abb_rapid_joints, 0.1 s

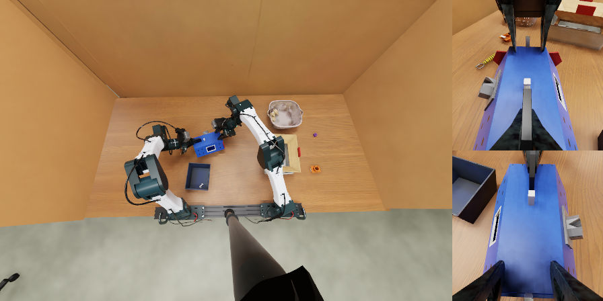R joints 25 142 132 -77 -48 -83, 396 69 126, -26 69 -68, 94 33 -3, 43. L joints 16 107 66 -45 68 86, 359 189 131, 28 -89 -36, -95 -30 2, 6. Camera 19 35 896, 35 -1 -94, -2 -100 0
T_ROB_R: MoveAbsJ [25.3,142.0,132.5,-76.7,-47.7,-82.6], vmax, fine, tool0;
T_ROB_R: g_MoveTo 43.1;
T_ROB_L: MoveAbsJ [15.6,106.7,65.6,-45.4,68.4,85.7], vmax, fine, tool0;
T_ROB_L: g_MoveTo 6.0;

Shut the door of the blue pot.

T_ROB_R: MoveAbsJ [24.8,142.2,136.8,-78.9,-47.3,-82.6], vmax, fine, tool0;
T_ROB_R: g_MoveTo 44.0;
T_ROB_L: MoveAbsJ [16.1,106.2,65.0,-43.9,68.4,84.1], vmax, fine, tool0;
T_ROB_L: g_MoveTo 0.0;
